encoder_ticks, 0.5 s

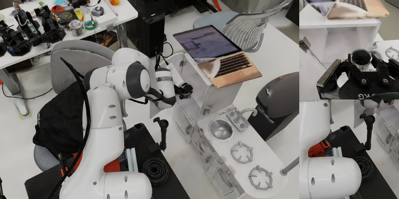R joints -24 56 -27 -99 -98 154 -27, 590 410 143, 84 -7 -54, -8 -100 1, 56. Camera 27 -209 1260, 26 49 -83, 89 -46 0
1777,2681,1741,922,931,3798,1738,56

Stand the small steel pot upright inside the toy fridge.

1642,2889,1756,1256,906,3895,1664,15
